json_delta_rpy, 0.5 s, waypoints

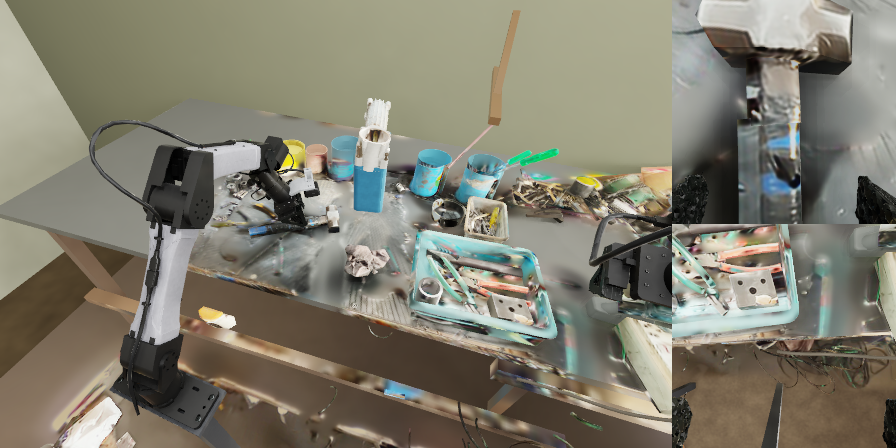R 278 -360 306, 45 0 -89, -2 -100 -1, 94. L 509 263 52, 25 -43 -87, -85 -52 1, 74. Camera -87 -72 666, 67 26 -69, 36 -93 0

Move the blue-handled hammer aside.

{"left": {"position": {"x": 7.5, "y": -4.9, "z": -57.4}, "rotation": {"roll": 0.0, "pitch": 0.6, "yaw": 0.9}, "grip": 0.75}}
